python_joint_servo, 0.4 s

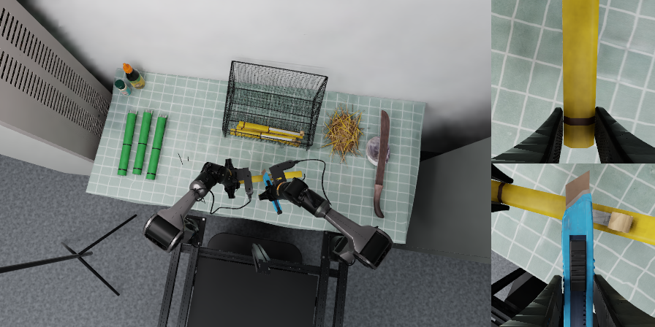R joints 57 87 -65 3 57 31, 169 -8 156, 6 25 -97, 44 -88 -20, 24. L joints -27 82 -42 -24 46 66, 199 125 95, 5 -30 -95, -98 -20 1, 24. Camera 40 73 1308, 19 2 -98, 11 -99 0
right.servo_j([0.996, 1.512, -1.138, 0.061, 1.000, 0.533])
right.gripper.move(0.024)
left.servo_j([-0.464, 1.424, -0.737, -0.416, 0.805, 1.147])
left.gripper.move(0.024)

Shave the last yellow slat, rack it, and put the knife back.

right.servo_j([0.961, 1.517, -1.087, 0.083, 0.940, 0.484])
right.gripper.move(0.000)
left.servo_j([-0.464, 1.419, -0.737, -0.417, 0.805, 1.148])
left.gripper.move(0.000)
